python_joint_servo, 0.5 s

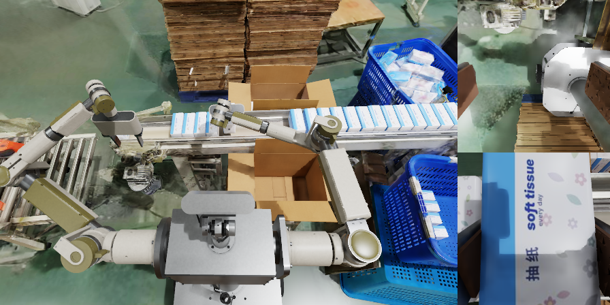R joints 3 98 -60 -116 -83 -111, 656 -8 110, 50 -4 -87, 0 -100 5, 55. L joints -29 37 -104 -114 108 -56, 414 386 240, -1 0 -100, 3 -100 0, 84. Camera -143 -34 1091, 52 2 -86, 1 -100 -2
right.servo_j([0.050, 1.707, -1.054, -2.022, -1.443, -1.936])
right.gripper.move(0.055)
left.servo_j([-0.512, 0.640, -1.814, -1.989, 1.888, -0.975])
left.gripper.move(0.084)

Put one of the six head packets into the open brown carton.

right.servo_j([0.072, 1.702, -1.072, -2.004, -1.455, -1.937])
right.gripper.move(0.042)
